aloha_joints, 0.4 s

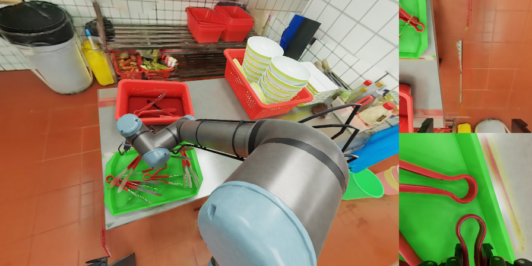R joints 115 -71 116 -133 -105 139, 432 -25 41, 8 -25 -97, 91 -38 18, 25. L joints 73 -126 111 -102 -82 -16, 373 362 435, 47 0 -88, -1 100 -1, 87. Camera 82 0 776, 47 -31 -83, -32 -93 17
[1.273, -2.196, 1.932, -1.779, -1.430, -0.279, 1.00, 2.011, -1.238, 2.025, -2.327, -1.828, 2.426, 0.28]

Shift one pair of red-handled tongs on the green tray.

[1.273, -2.196, 1.932, -1.779, -1.430, -0.279, 1.00, 2.013, -1.227, 2.033, -2.347, -1.828, 2.428, 0.48]
